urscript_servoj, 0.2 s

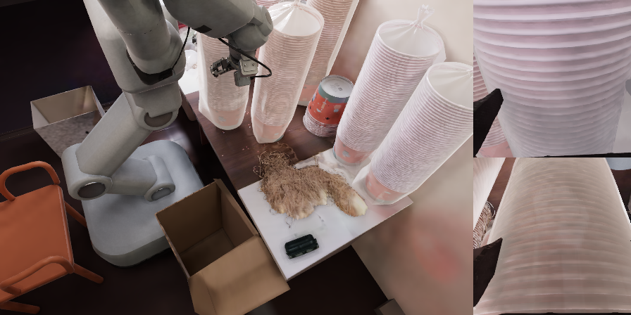R joints -51 -62 15 143 -89 -2 41, 234 -132 326, 9 55 -83, -99 16 0, 100. L joints 59 -31 -14 -130 -49 16 55, 247 -13 331, -7 -97 -23, -100 7 0, 100. Camera -90 -791 919, 27 49 -83, 89 -45 2
servoj([-0.8815, -1.0753, 0.2675, 2.4897, -1.5593, -0.0398, 0.7137]) # right
rq_move(0) # right
servoj([1.0313, -0.5405, -0.2362, -2.2635, -0.8482, 0.2848, 0.9664]) # left
rq_move(0) # left

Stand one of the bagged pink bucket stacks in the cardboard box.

servoj([-0.7351, -1.0671, 0.0272, 2.4885, -1.6851, -0.1222, 0.8188]) # right
servoj([0.9170, -0.6845, -0.0831, -2.3173, -0.7722, 0.3930, 0.8889]) # left
